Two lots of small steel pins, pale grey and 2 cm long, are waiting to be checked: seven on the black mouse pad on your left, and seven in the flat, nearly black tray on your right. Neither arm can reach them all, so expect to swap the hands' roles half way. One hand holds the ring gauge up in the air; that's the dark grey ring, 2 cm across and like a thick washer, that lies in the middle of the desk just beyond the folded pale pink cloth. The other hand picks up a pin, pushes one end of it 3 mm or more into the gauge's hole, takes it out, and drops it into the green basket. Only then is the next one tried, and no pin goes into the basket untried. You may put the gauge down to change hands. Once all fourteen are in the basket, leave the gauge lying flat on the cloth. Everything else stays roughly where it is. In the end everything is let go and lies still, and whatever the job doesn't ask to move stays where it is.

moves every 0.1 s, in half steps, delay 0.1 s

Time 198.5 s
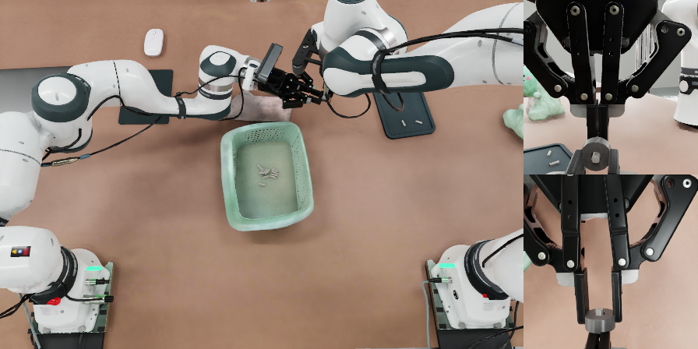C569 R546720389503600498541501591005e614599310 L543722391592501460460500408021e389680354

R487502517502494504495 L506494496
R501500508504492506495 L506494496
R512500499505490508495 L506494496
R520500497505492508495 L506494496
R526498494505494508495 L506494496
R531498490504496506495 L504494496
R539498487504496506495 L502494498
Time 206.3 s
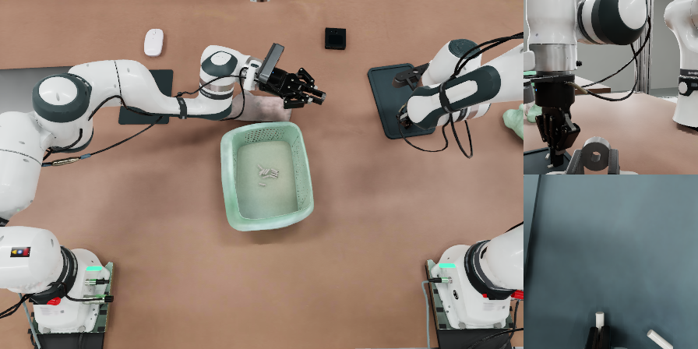C569 R614756387500600500593500537005e629599317 L544721390592500460460500408021e390680354

R493404490500494500495
R461372489498490500495
R431350485498486500495
R384362479498480500495
R350380479500480500495
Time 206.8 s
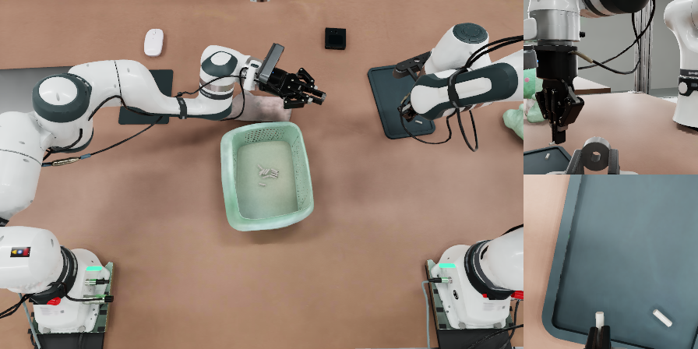C569 R609740386501600500591499541005e629594306 L544721390592500460460500408021e390680354

R328404479498480500495
R322422481498480500495
R323432489496480500495
R323436495496482500495
R336450512496484498495
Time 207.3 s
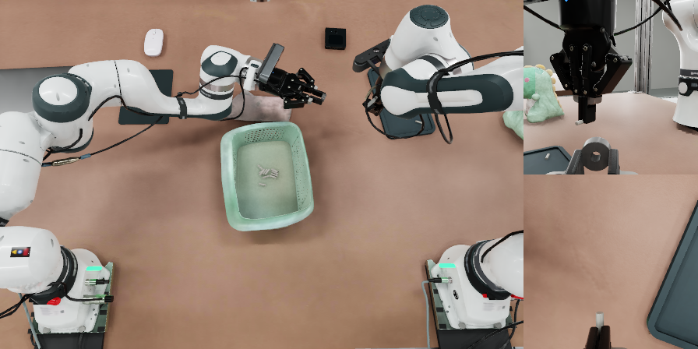C569 R577723381501600501585499553005e626591296 L544721390592500460460500408021e390680354

R346466530496486498495
R377488543494490498495
R404504553494494496495
R434512551496498496495
R451512546
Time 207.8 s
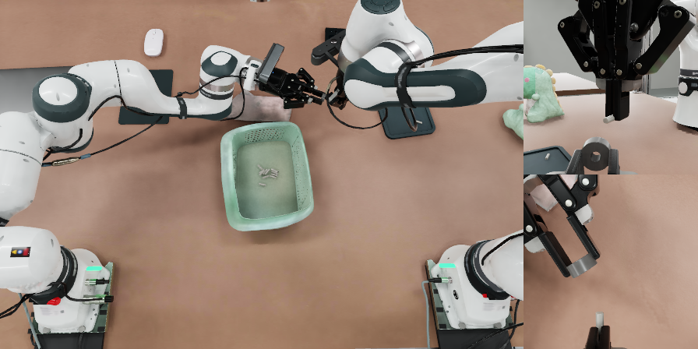C569 R553716382500600501581500559005e620593300 L544721390592500460460500408021e390680354

R463508535
R466502529
R470498524
R470498524
R474498522
